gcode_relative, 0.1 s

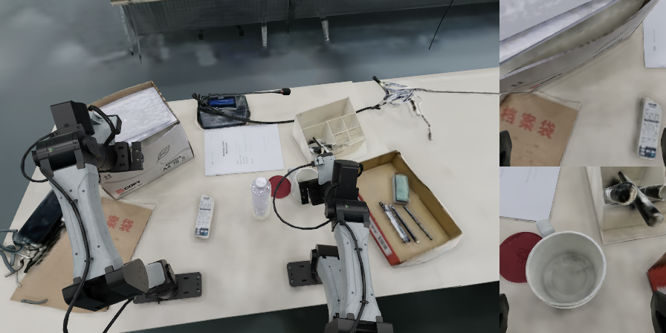R 232 -246 156, 69 5 -73, 12 -99 5, 98. L 272 281 314, 47 1 -88, 1 -100 0, 98. Camera -136 -23 942, 49 -3 -87, -10 -100 -2

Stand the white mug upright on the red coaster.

T1 G91 G1 X-0.5 Y0.7 Z-2.7 A0.0 B-0.3 C0.0 S98.2
